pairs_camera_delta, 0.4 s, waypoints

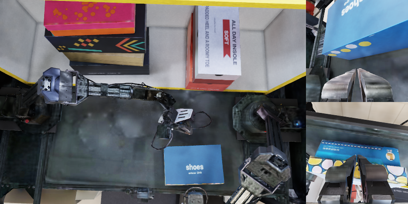R 155 348 866, 10 -42 90, -99 5 13, 0. L 144 119 897, 58 68 45, -72 17 67, 0. Camera 989, 0 -20 -98

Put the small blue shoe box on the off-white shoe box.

R: position x=+3 y=-2 z=+6 rotation rx=+1.4 ry=-1.8 rz=+0.1 | L: position x=-2 y=+16 z=+14 rotation rx=-0.7 ry=-0.8 rz=+0.2
